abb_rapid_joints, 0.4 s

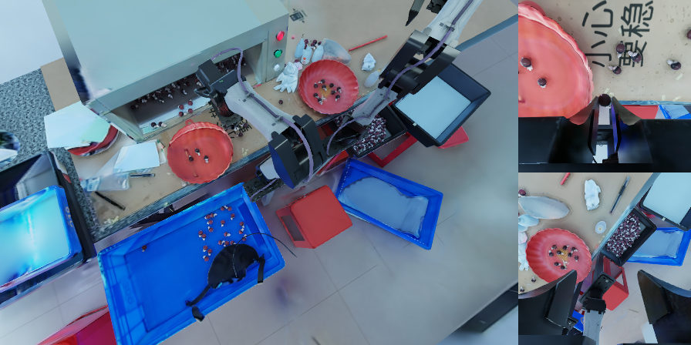R joints -65 85 110 -87 -6 -10, 127 -416 316, 28 -38 -88, -80 -60 0, 87. L joints 9 72 54 -55 3 9, 229 205 119, 31 0 -95, -1 -100 0, 17. Camera -130 302 798, 22 -13 -97, -50 -86 0
T_ROB_R: MoveAbsJ [-65.0,85.2,110.1,-87.4,-5.5,-10.3], vmax, fine, tool0;
T_ROB_R: g_MoveTo 87.0;
T_ROB_L: MoveAbsJ [9.3,71.8,54.4,-54.6,2.9,9.4], vmax, fine, tool0;
T_ROB_L: g_MoveTo 16.5;

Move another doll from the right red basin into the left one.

T_ROB_L: MoveAbsJ [32.3,86.6,53.7,-38.3,12.0,34.7], vmax, fine, tool0;
T_ROB_L: g_MoveTo 1.7;
